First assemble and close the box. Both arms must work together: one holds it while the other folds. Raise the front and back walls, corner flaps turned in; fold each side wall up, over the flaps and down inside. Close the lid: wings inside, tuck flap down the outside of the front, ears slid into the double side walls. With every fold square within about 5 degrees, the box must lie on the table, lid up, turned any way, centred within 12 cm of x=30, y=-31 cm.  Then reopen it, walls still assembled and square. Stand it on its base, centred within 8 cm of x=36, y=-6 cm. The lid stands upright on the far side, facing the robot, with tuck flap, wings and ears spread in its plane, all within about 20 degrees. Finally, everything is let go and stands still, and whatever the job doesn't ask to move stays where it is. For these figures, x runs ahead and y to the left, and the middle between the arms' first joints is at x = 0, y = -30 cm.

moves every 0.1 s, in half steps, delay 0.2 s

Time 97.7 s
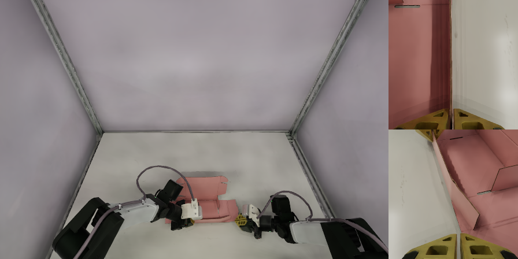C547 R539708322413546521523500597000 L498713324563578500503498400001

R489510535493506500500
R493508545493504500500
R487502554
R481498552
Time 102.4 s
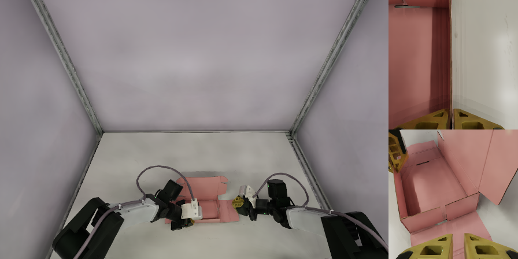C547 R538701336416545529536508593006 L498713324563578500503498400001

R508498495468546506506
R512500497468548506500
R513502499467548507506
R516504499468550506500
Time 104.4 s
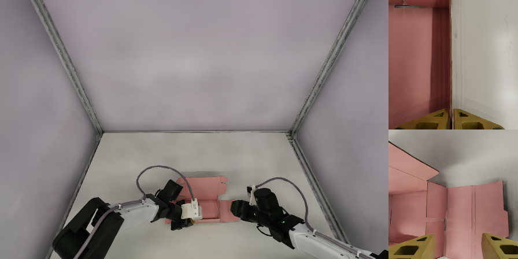C547 R540701334452569554583555504033 L498713324563578500503498400001

R523480507
R520480506
R515482505
R512484504
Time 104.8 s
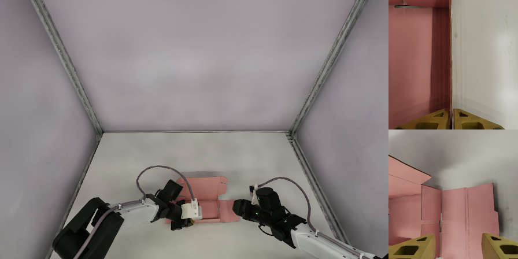C547 R542700335453570555584555501033 L498713324563578500503498400001

R510486505
R510484505
R510484505
R510484505
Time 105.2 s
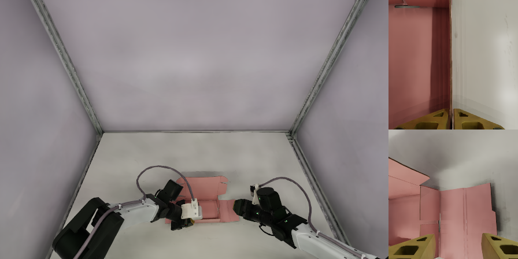C547 R543700335454570555584555500033 L498713324563578500503498400001

R510484505
R510484505
R508486505
R504492502
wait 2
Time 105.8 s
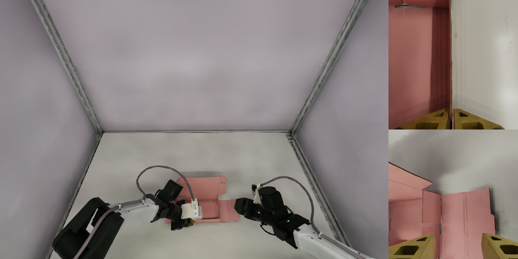C547 R544698335454569556584555501033 L498713324563578500503498400001

hold
hold
hold
R507518503499500503500 L500500500501500497500
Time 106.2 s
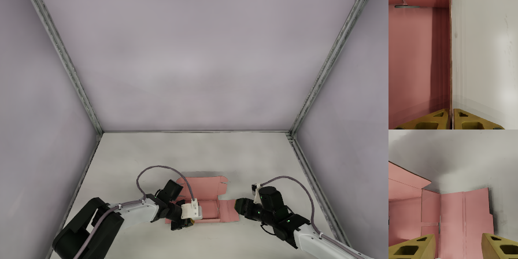C547 R544698335455569556584554501033 L498713324563578500503498400001

R509534503
R508538502
R500552493 L500500500500500493499
R497552488 L500498500500500493499
R496550491 L501498497500500493500
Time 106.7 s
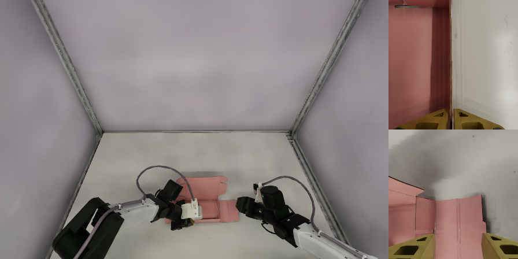C547 R546700337456568558584554500033 L498713324563578500503498400001

R496540491 L501498497498500494499
R496534491 L501498497497500492499
R496534491 L501498497497502492499
R498536489 L501498497499502491499
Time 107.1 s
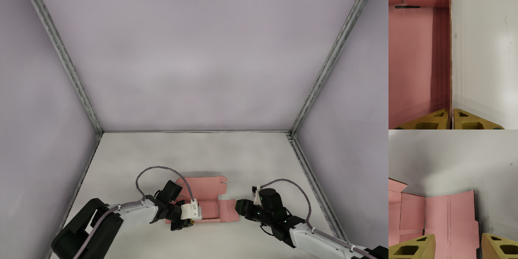C547 R546705337455569557584554501033 L498712324564577501503499400001

R499538487 L501498497497502492499
R499534484 L502498496498500494500
R499532484 L503498498498500494499
R499532484 L502500496
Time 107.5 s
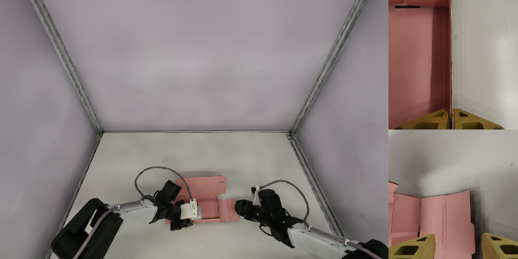C547 R545707338455568558584554501033 L498712324565576501503499400001

R499530484
R499526484
R501524483
R500526481494498502500
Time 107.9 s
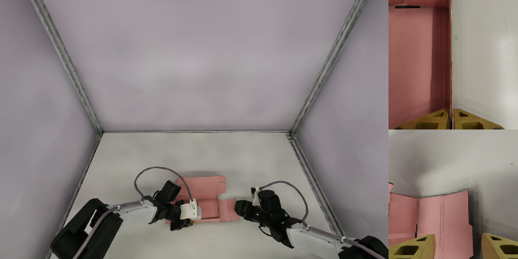C547 R545708338455568558584555501033 L498712324566575501503499400001

R500526481494498502500
R500526481494498502500
R500526481494498502500
R500526481494498502500
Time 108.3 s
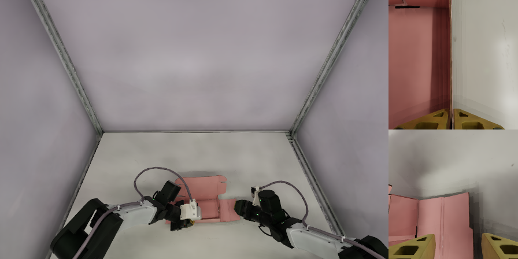C547 R545707338455567559584555502033 L498712324567574501503499400001

R501522483494498502500
R500516488
R500516488
R500516488
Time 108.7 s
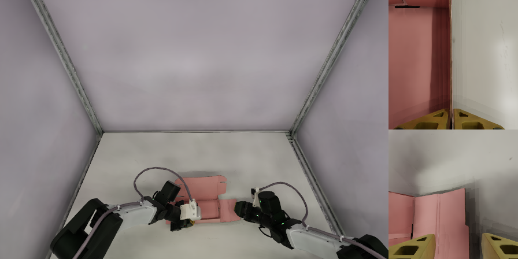C547 R545709337455568558584555501033 L498712323567574500503498400001

R501516487
R501518487
R501518487
R501518487
R501518487
R501518487
R501514490
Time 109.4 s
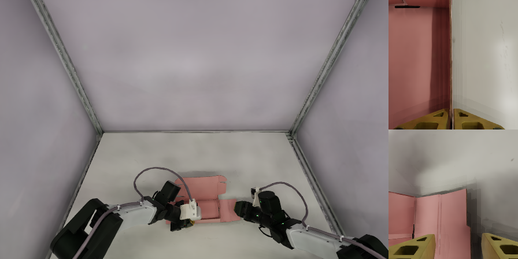C547 R545709337454568558583555502033 L498712323567574500503498400001

R500506496
hold
hold
hold
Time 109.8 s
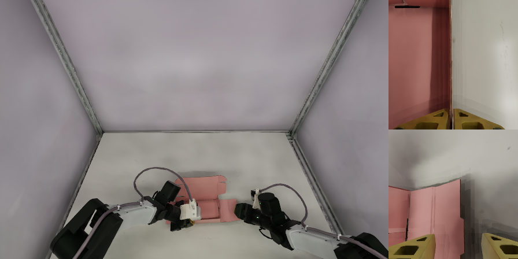C547 R545711336454569556583555501033 L498712323567574500503498400001

hold
R492502498
R482502497
R473502498
R468500499
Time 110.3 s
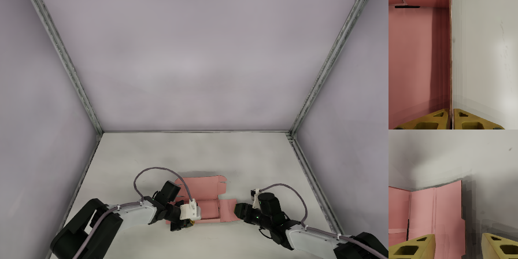C547 R545711336454568556583555501033 L498712323567574500503498400001

R477496505
R486492511504506500500 L501500502499500503499
R491488515506506498500 L501502502500500504499
R490488514506506498495 L501502502500500507499
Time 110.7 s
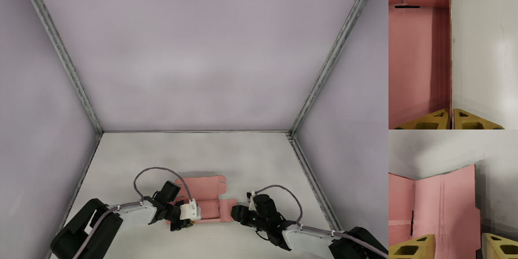C547 R541712334452569553583556502033 L498712323567574500503498400001

R489488512506506498495 L501504502498500508499
R489486512504506500487 L499504503499500510500
R487486513504504500489 L500504504500500512500
R490492514503504498485 L500504504499500510499
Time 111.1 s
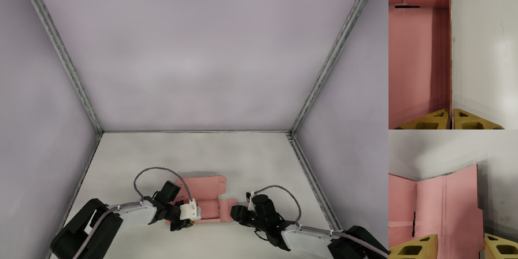C547 R541712334452569554583556502029 L498712323567574500503498400001

R488498515503504498490 L502502503499500510499
R489502516506504498500 L503504501500502507499
R489500516507504500500 L502504499500502507499
R492494517507504500500 L502504499500502507499
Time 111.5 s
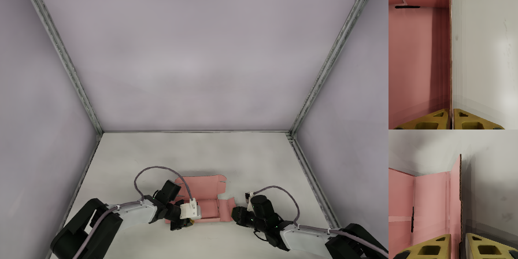C547 R540713333452570553583556501009 L498712324566575501504498400001

R494492513506504498500 L503504498499502506499
R495492510506504498500 L503502498499502506499
R497492509505504497500 L503502498499502506499
R495494508503504498500 L503502498499502506499
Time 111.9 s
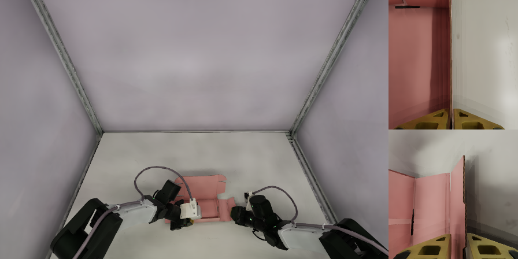C547 R539714335452569554583556502008 L497712324565576501504498400001

R497494507503504498500 L503502498499502506499
R497494507503504498500 L503502498499502506500
R497494507503504498500 L503504498
R497494507503504498500 L502504499
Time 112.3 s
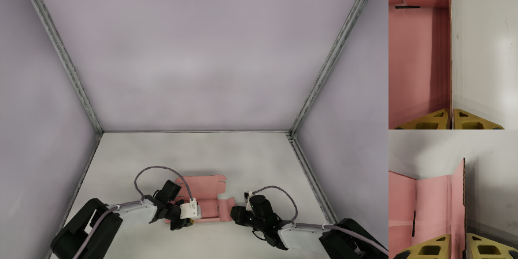C547 R539714335452569554583556502008 L498712324565576501504498400001

R497494507503504498500
R497494507
R498494508
R498494508
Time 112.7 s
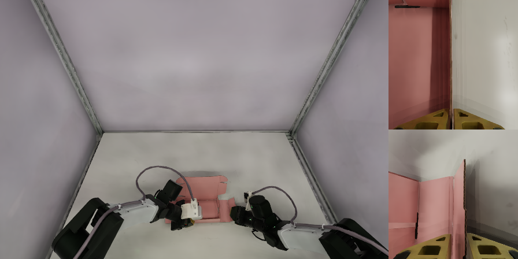C547 R539714335453569555583556501008 L498712324564577500503498400001

R497494507
R497494507
R497494507
R496494505
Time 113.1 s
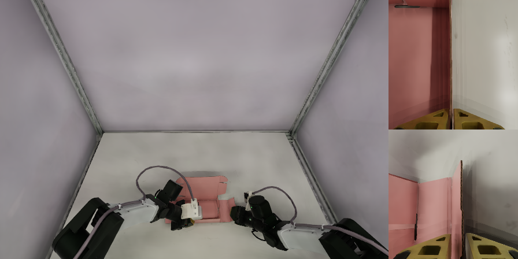C547 R539714335454569556583555501008 L498713324563577500503498400001

R496494505
R496494505
R496494505
R496494505
R496494505
R497494507
R497494507
R497494507
R497494507
R497494507
R497494507
R498496504
R499498503
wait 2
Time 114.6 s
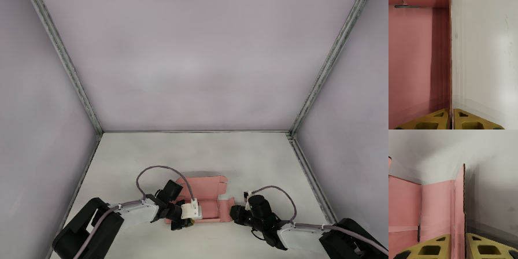C547 R539713335454569556583555501008 L498713324563577500503498400001

R497498499501504497500
R493496497500506493500
R495496496500506493492
R503500498500506496492
R505500497
R504500495
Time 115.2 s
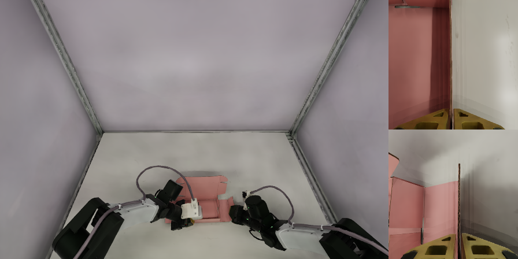C547 R538713336456569558585553501001 L498713324563578501504498400001

R504500495
R504500495
R504500495
R501496494496502486500
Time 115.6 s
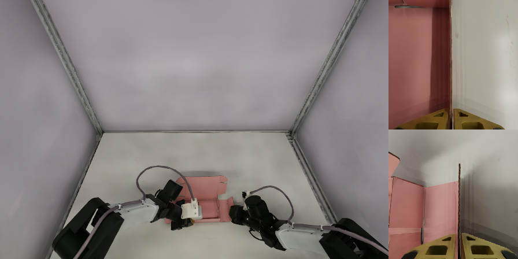C547 R538713336456569558585553501001 L498713324563578501503498400001

R501494494496502472500
R500492496496502460500
R504496495496504453500
R509498496496504450500
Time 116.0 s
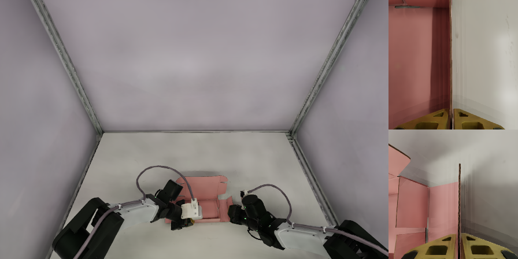C547 R536711336461571558588547501001 L498713324563578501503498400001

R509498496496504450500
R511504495495504448500
R516510495496504446500
R517510494495504444500
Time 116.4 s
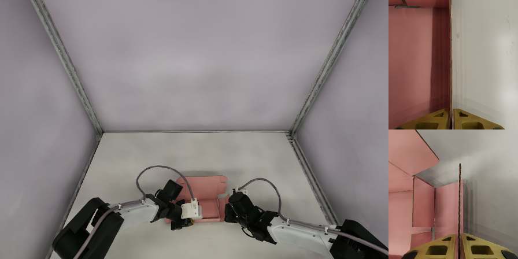C547 R534708336477577559596528502001 L498713324563578501503498400001

R518510495495506444500
R518510495495506444500
R520510494497506443500
R525514494496506457500
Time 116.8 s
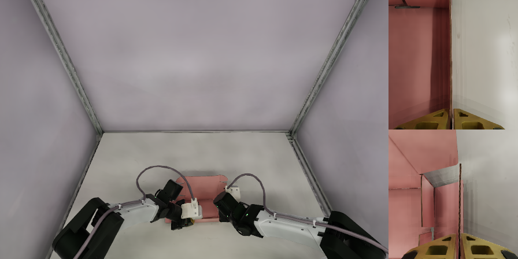C547 R531706336495580559600504502001 L498712324563577501504498400001

R529516493496506472500
R530518495495506482514
R528516496495506484513
R526516495496504486510
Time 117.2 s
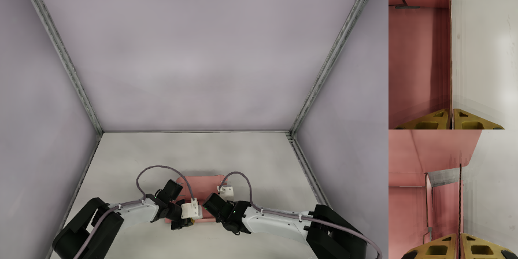C547 R530706336507580560599489502001 L498712324563577501504498400001

R524516497496502486500
R523516495495502484500
R523516495495502484500
R523512499497502502500
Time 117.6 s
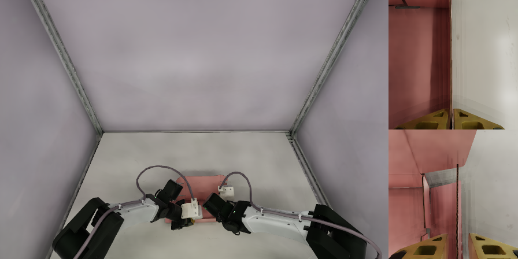C547 R531706336509580560599489500013 L498712324564577501503498400001

R524506504499500517500
R523508499498500530510
R519508497498498537510
R508510497496494543511
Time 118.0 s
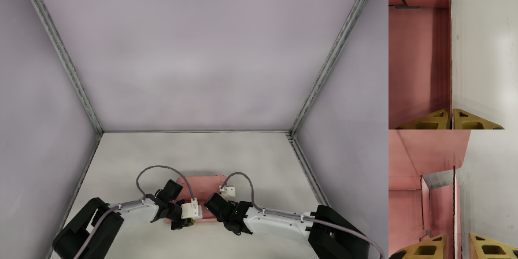C547 R531706336507580560600492499013 L498712324564577501503498400001

R501516494495492544506
R500516496496490545511
R494514494498488549508
R492512495499488550513
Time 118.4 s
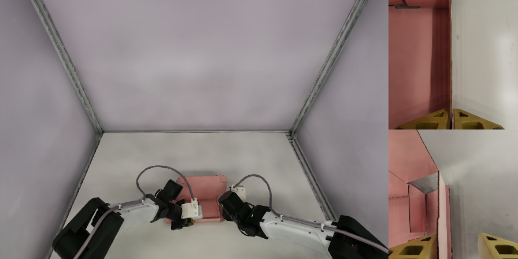C547 R535705337490579561599516495029 L498712324564577501503498400001

R490510495500488552509
R485504498502488551511
R482500497502488551507
R479496497503490553509
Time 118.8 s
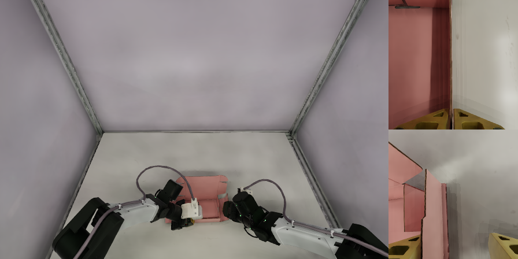C547 R537708336473575560593538495045 L498712324563577501503498400001

R481494496503490553506
R476494496504490540508
R472496497503490527505
R471502495503490515500
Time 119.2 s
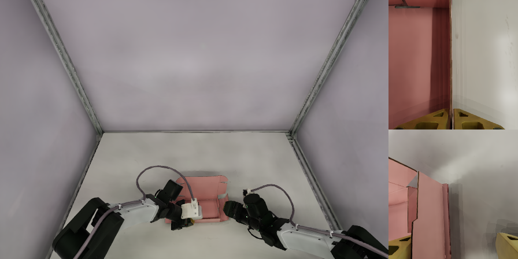C547 R537708336457568560582557495056 L498713324563577500503498400001

R482512490500492507500
R491512489499492506500
R491512487499492503500
R493514485498492501500
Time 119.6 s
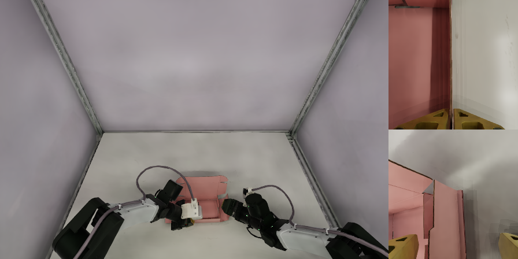C547 R534707338452563562578563496060 L498713324563577500503498400001

R495516484497492502500
R495518484496492500500
R497518485497492499500
R497518485497492499500
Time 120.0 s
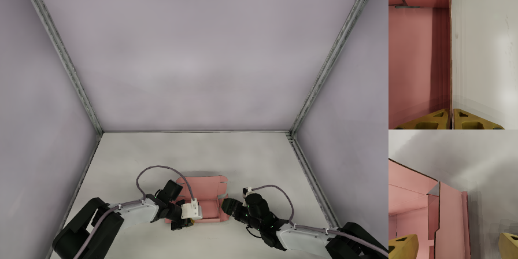C547 R534706338452562562577564496060 L498713324563577500503498400001

R497518485497492499500
R497518485497492499500
R497518485497492499500
R497518485497492499500
R497516485497492499500
R497512488497494499500
R497504495
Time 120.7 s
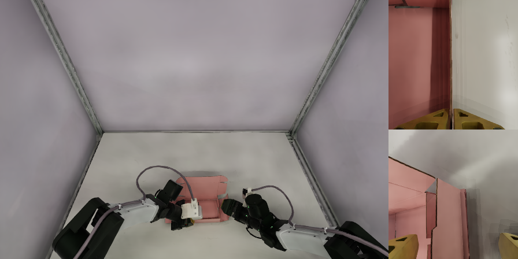C547 R534707337451562561577564496060 L498713324563577500503498400001

hold
R498502497
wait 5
R498494497501494483500
R498488497503490467500
R500482500501492457488
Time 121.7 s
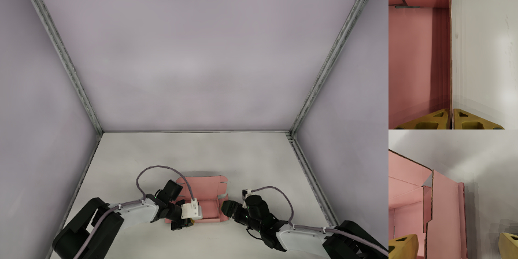C547 R533708337450562560576565497060 L498713324563577500503498400001

R508472512506498454488
R518476513506504454486
R526486507504508450492
R528490506502508451484
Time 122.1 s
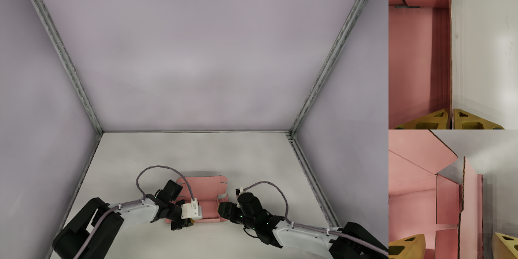C547 R530707335455570556585552504047 L498713324563577500503498400001

R527488509502508456488
R529494508501508457483
R529500505500508455489
R527502504499508465488
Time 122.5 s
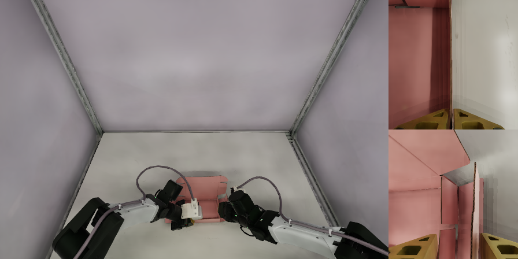C547 R529705335466575557592538505030 L498713324563577500503498400001

R526502507500508474493
R526500507503508482500
R522496508503506486500
R518492510502506489500
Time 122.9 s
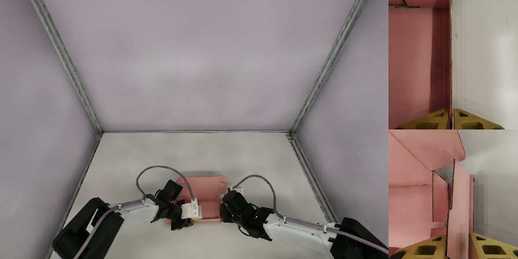C547 R530706335477580556597525504013 L498713324563577500503498400001

R517492508502506489500
R517492508502506489500
R517492508502506489500
R515492509502506489500
R515492509502506489500
R515492509502506489500
R515492509502506489500
R515492509503506491500
R513492509502504492500
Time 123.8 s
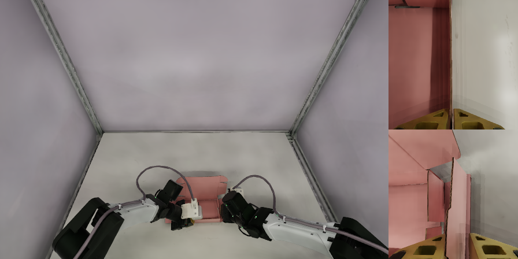C547 R531707335478580556597524504013 L498713324563577500503498400001

R508494505501502494500
R508494505
R505494504
R505494504
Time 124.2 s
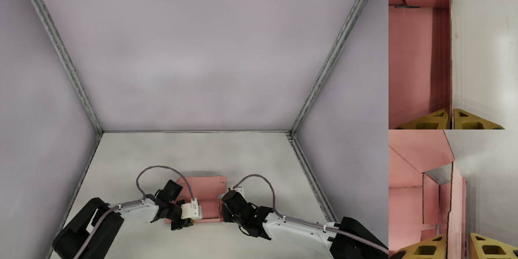C547 R532706335481580556598521503013 L498713324563577500503498400001

R506494506
R506494506
R504494507
R503494505
R503494505
R504494507
R503494505
R503494505
R504494507
R504494507502504499487
R505494504502504499487
R506494506
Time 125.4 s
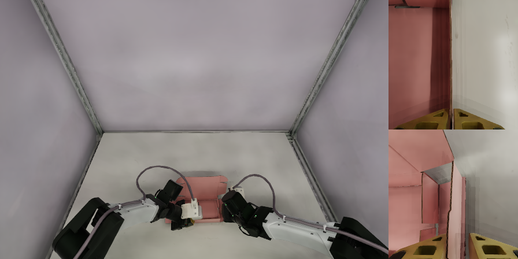C547 R532706335481581556598520503008 L498713324563577500503498400001

R503494505
R503494505
R503494505
R503494505502502492500
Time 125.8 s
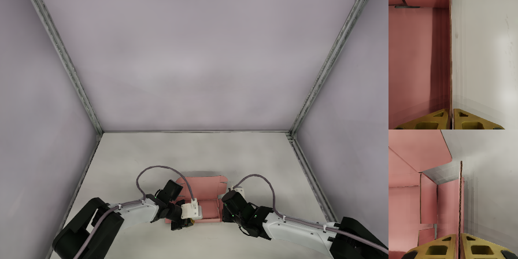C547 R532706335482581556598520503001 L498713324563577500503498400001

R503496505503502486500
R504496502503502482500
R505498504503504479500
R507498503503504479500
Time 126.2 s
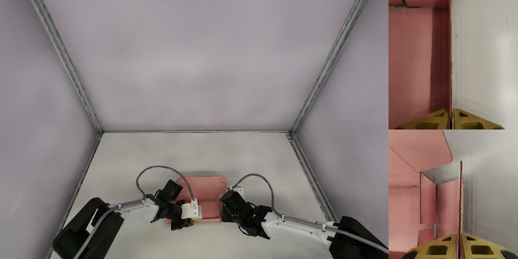C547 R532706335485581556599517503001 L498713324563577500503498400001

R508500502502504477500
R508500502502504477500
R508500502502504477500
R510500501502504477500
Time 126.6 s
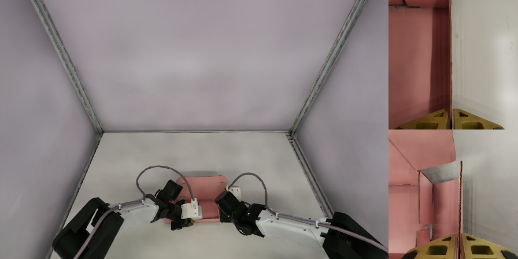C547 R532706335492582557600508503001 L498713324563577501503498400001

R512500500504504476500
R512500500504504476500
R514500500503504475500
R514500500503504475500
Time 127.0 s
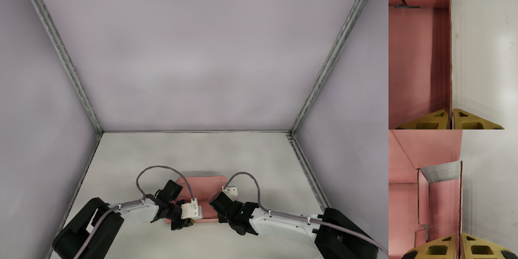C547 R532707335501582557600496503001 L498713324563577501503498400001

R516500499503504475500
R516500499503504475500
R516498499503504472500
R516498499503504479500
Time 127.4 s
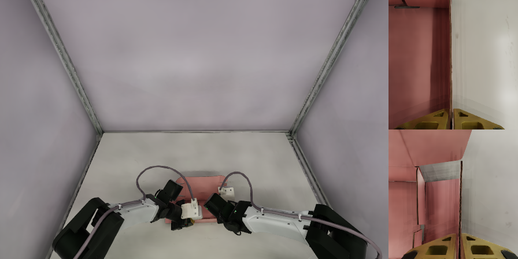C547 R532707335508582557599488503001 L498713324563577501503498400001

R518498498502504485500
R516498499502504489500
R514496500502504492500
R512496500503504493500
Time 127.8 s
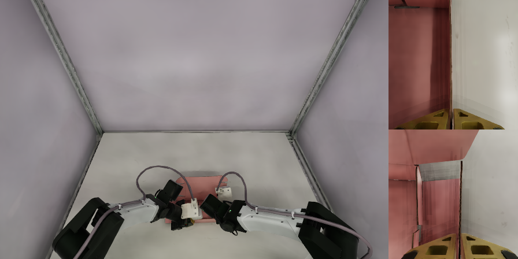C547 R532707335515580558598480503001 L498713324563577501503498400001

R512498500503504493500
R512498500503504493500
R510498501503504493500
R510498501503504493500
